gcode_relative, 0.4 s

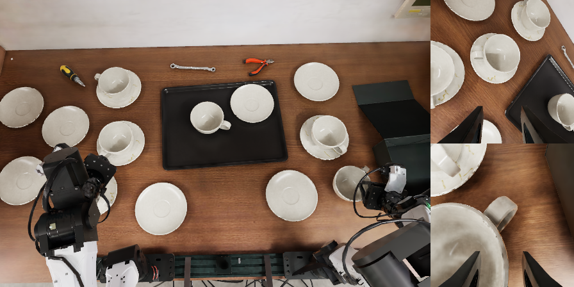R 213 -414 56, 62 9 -78, -10 -98 -19, 36. L 237 308 240, 64 16 -75, 66 -61 43, 35. Camera 31 24 920, 35 1 -94, -2 -100 -1

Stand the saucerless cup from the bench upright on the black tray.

T1 G91 G1 X-0.6 Y0.1 Z1.0 A-0.4 B-0.1 C-0.2 S36.2
T2 G91 G1 X0.0 Y0.0 Z0.0 A0.0 B0.0 C0.0 S35.8
